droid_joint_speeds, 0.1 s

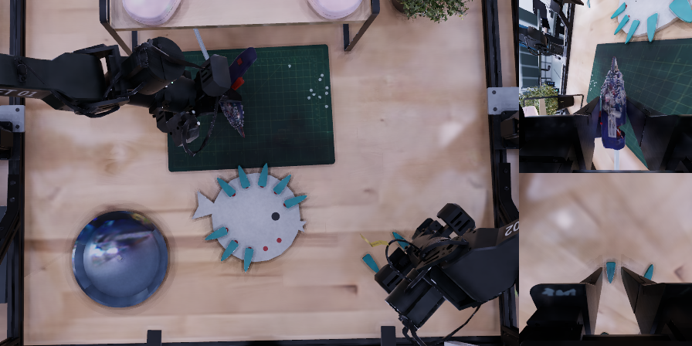R joints 46 100 55 -45 0 -87, -198 -261 25, 1 0 -100, -68 73 0, 26. L joints 12 97 40 14 11 81, 48 47 75, -4 -75 -66, -27 64 -72, 33. Camera -115 -5 844, 6 0 -100, -2 -100 0

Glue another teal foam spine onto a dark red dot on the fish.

[0.01, 0.09, -0.04, 0.11, 0.02, 0.02, 0.66, 0.00, 0.00, 0.00, 0.00, 0.00, 0.00, 1.00]
